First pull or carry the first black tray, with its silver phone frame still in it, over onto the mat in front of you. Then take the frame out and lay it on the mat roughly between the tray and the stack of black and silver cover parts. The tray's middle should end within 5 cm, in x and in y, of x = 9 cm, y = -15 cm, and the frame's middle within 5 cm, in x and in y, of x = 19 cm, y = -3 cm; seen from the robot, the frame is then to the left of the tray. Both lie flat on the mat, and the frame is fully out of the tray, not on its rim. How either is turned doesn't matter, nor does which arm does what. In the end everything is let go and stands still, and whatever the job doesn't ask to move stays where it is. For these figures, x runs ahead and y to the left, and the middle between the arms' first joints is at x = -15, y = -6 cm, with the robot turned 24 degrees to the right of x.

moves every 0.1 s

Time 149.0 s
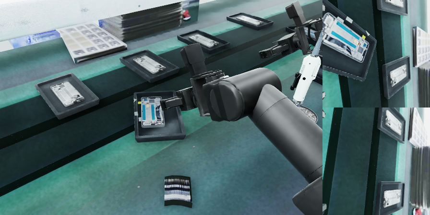C536 R595605482439555557568500574107e683574389 L510611412460558571587500549107e576575305

L490505497495504499487
L479511494491509497487
L468511492488511498473
L465513490487511498481e439486503
L466512492487511497472e439481505
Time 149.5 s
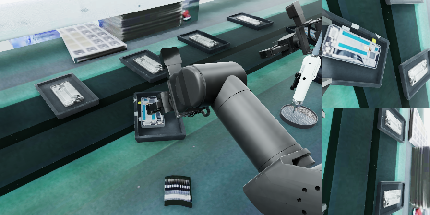C536 R595605482439555557568500574107e683574389 L499618408477573565594501533076e556571305

L466514491486512497481
L466513492486512497472
L466514491486512497481
L471512493488510498479
L475509494490508499487
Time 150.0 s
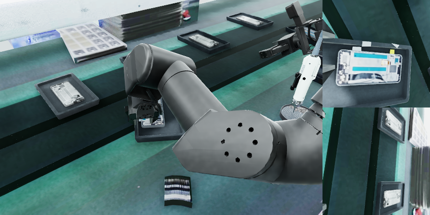C536 R595605482439555557568500574107e683574389 L485625403494587549599499512039e533560311

L487505498495505500493
L493501499
hold
hold
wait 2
L499508501
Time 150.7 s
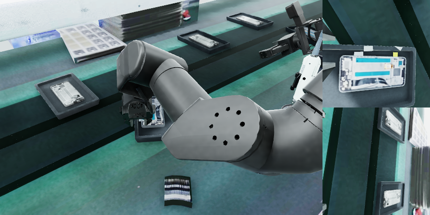C536 R595605482439555557568500574107e683574389 L482626403495588547600500510035e530558313

L498515503
L500516503
L500514502
L499512501
L500511500
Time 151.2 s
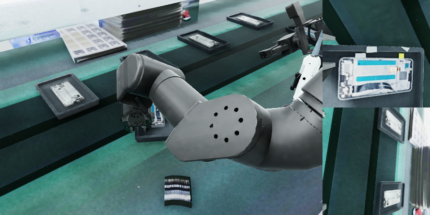C536 R595605482439555557568500574107e683574389 L482633403495588547600500509035e531559315

L500506501500500500466
L501502501500500500466
L500500501500500500478
L501500501500500500493
L501500501500500500493
L501500501500500500493
L501496501
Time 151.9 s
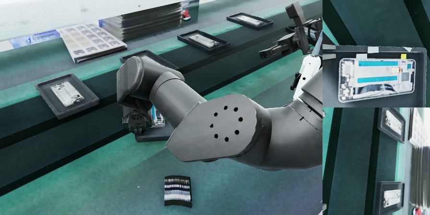C536 R595605482439555557568500574107e683574389 L482634403495588547600500510008e531559315

L500493501
L500488499
L499485497
L498489498
L498495500
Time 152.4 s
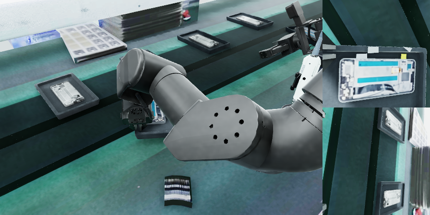C536 R595605482439555557568500574107e683574389 L482630403495588546600500509008e531559313

hold
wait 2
L510498497501498499493
L520498493500497500493
L536500488500495500493
L547500485501494499493
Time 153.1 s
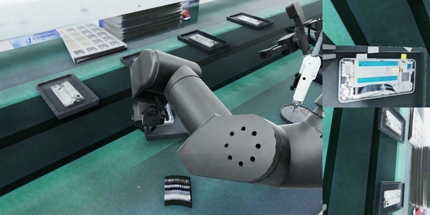C536 R595605482439555557568500574107e683574389 L492629399492589546599501516008e537562308

L554500482501493499493
L555500480500493499493
L556499481501493499493
L555499481501493499493
L555500480500493499493
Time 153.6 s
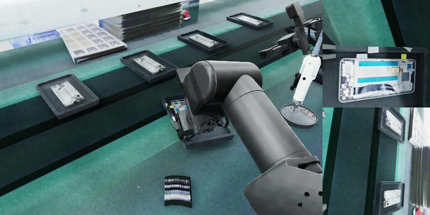C536 R595605482439555557568500574107e683574389 L519629390486588545596500529008e560571298

L555500481500492499493
L555500481501492499493
L556500480501493499493
L556500480500493499493
L559500481500493499493
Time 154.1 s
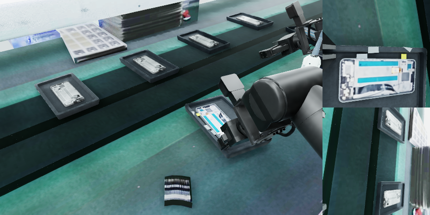C536 R595605482439555557568500574107e683574389 L545629381479588542591501542008e588570289

L558499481500493499493e547480474
L559500480500493498493e540475472
L555501481500493499493
L554502482500493498493
L539509488500496498493
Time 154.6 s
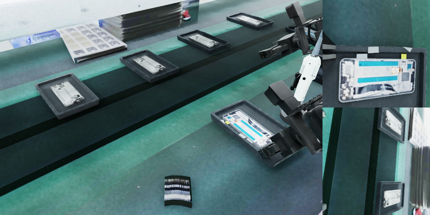C536 R595605482439555557568500574107e683574389 L571630373474588540584500554008e608559279

L524516493e494493487
L509513496e482501490
L503508498
L500502502
hold
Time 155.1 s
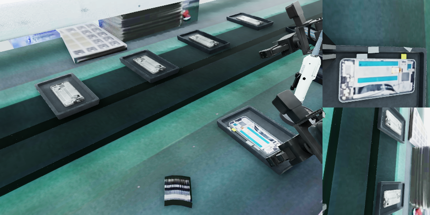C536 R595605482439555557568500574107e683574389 L575634371475588539584500554008e605558275

hold
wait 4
L500500500500500500515
L500500500500500500515
L500500500500500500512
hold
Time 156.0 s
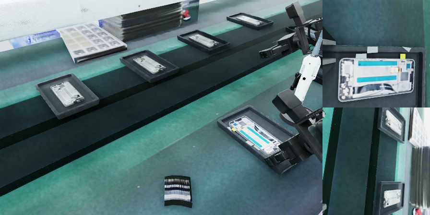C536 R595605482439555557568500574107e683574389 L575634372475588540584500554021e605558275

hold
hold
hold
L500491500500500500519
L500481500500500500519
L500483517498500498530
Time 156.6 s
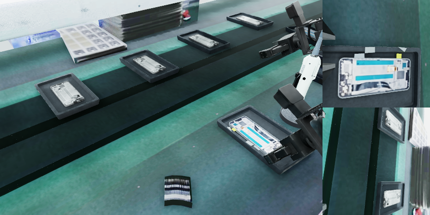C536 R595605482439555557568500574107e683574389 L575630372476589538584500554042e605559278

L499490532496500497520e496530543
L495494548496500497523e492536561
L493501551494501497514
L493501550495500497517
L489503544495500498511
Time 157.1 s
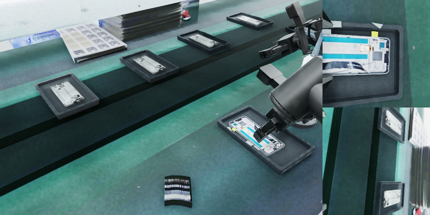C536 R595605482439555557568500574107e683574389 L575629393483594529585499553074e597573303

L492503533496500499511
L494502524498500499506
L499501513
L499500505
hold
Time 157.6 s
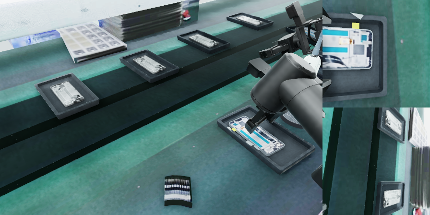C536 R595605482439555557568500574107e683574389 L573629401484595527585499553082e589576313

hold
hold
L500506500
L500511500
L499512498
L499511499e478501494
